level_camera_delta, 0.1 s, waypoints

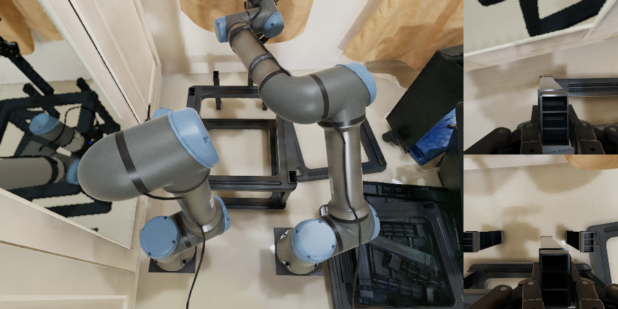R 78 804 953, 0 98 22, 100 0 -2, 27. L -316 988 501, -29 96 0, 16 5 99, 27. Camera 1245, -2 88 47, 100 2 0

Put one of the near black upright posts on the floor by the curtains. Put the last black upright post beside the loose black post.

R500516499500500500474 L503500517502501499474
